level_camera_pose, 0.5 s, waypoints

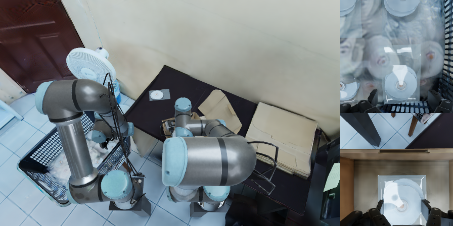R 46 1031 506, 0 100 -1, -27 1 96, 67. L -422 1208 527, -5 98 -18, 54 18 82, 87. Camera 1064, -2 84 54, 100 2 0
R511758376500600499473501596067 L395802382495598482554518582087

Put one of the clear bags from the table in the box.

R511761376500600499473501596087
